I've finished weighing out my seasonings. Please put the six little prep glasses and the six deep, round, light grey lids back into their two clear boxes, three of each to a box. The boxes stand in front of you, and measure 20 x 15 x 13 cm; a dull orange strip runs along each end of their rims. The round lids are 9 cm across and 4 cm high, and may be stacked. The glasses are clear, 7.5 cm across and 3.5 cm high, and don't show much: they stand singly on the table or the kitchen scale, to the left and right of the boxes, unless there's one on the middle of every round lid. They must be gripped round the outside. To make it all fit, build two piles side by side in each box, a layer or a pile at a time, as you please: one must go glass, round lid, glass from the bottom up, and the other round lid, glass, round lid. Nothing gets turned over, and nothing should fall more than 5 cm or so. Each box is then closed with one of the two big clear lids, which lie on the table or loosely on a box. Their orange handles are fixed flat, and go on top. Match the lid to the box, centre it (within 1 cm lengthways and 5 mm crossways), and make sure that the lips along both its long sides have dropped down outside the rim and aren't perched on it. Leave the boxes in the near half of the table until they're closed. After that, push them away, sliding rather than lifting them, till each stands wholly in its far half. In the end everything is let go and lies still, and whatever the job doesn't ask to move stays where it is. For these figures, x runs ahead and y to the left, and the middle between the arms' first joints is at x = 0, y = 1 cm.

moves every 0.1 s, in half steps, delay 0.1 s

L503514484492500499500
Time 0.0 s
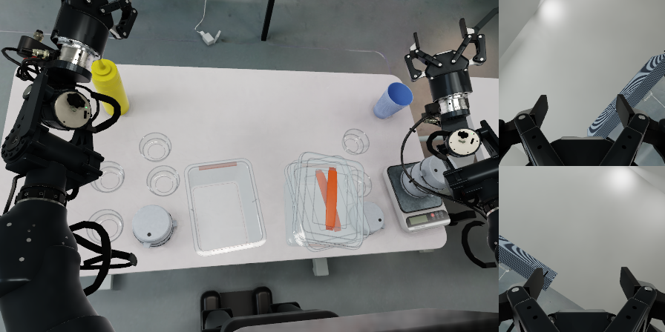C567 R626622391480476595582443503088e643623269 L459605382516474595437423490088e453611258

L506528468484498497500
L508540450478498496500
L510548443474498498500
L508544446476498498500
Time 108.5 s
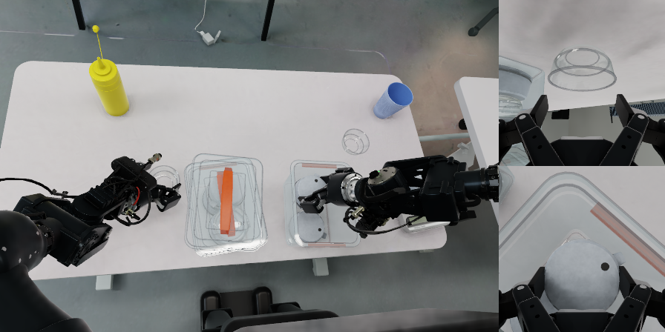C567 R574697313476594525573500568082e626587288 L483701320544570556580498440087e446599258

R502502500500500500505
R502500500
hold
hold
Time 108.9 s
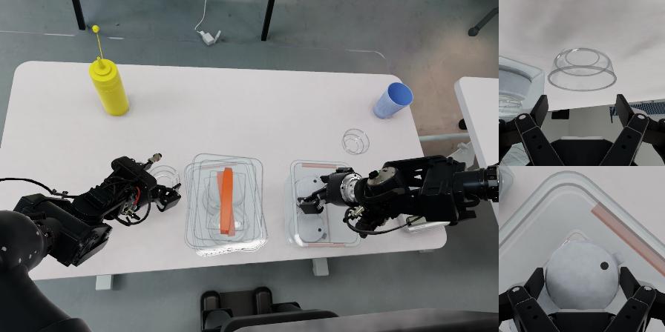C567 R574697313476594525573500568087e626587288 L483701320544570556580498440087e446599258

R502478500
R500458500
R498424504502504500500
R500400504502510500500
R516416525504512502500e539450485
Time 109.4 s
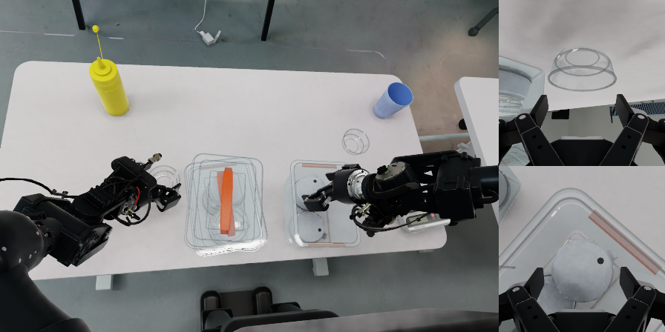C567 R574687313477594525575500566087e629581287 L483701320544570556580498440087e446599258

R533446543504512502500e543472483
R545464547504514500500
R544478551504514502500
R548492554502514502500
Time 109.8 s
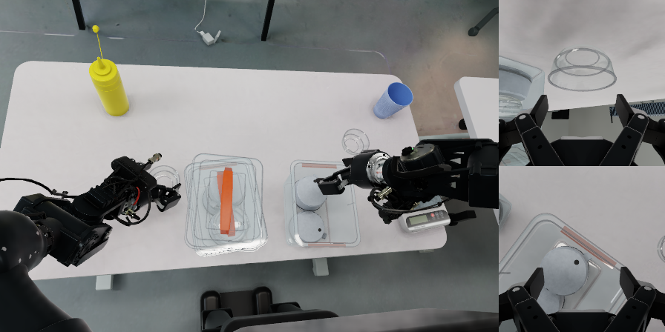C567 R581677320478593529580500560087e636574284 L483701320544570556580498440087e446599258

R554500556502514500500
R535502537502510500500
R537504537502510500500
R543508543502510502500
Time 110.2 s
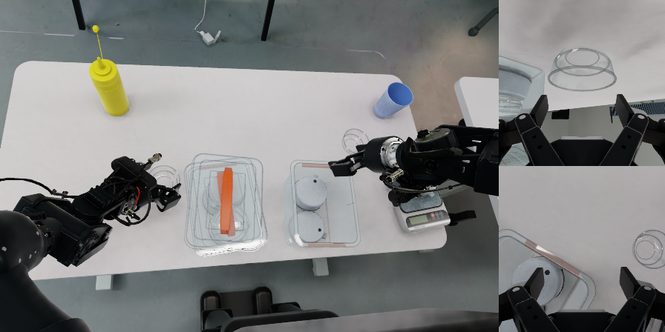C567 R589676329480592532585500553087e639574283 L483701320544570556580498440087e446599258

R556508556502514500500e518520495
R538508535500510500500
R534510535502510500500
R541516541502510500500
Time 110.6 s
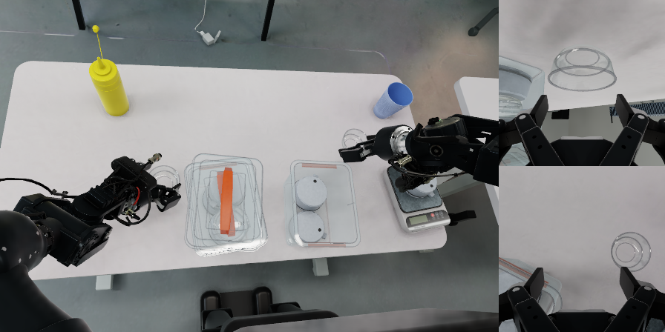C567 R597678338482592535588500547087e642577282 L483701320544570556580498440087e446599258

R550520552502512500500
R534516533500508500500
R532524530500510500500
R535534537502512502500
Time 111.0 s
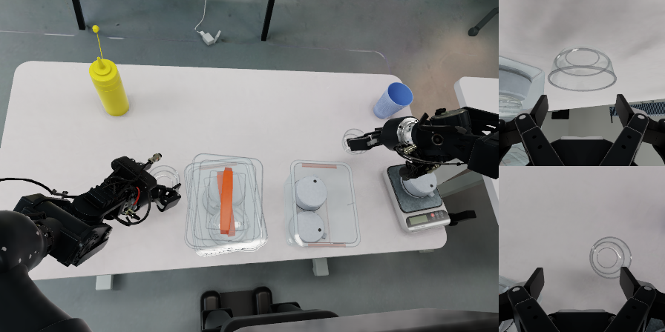C567 R605681346484591537592500540087e641581283 L483701320544570556580498440087e446599258

R545542543502512500500
R530530528500508500500
R521536518500508500500
R517544517500508500500
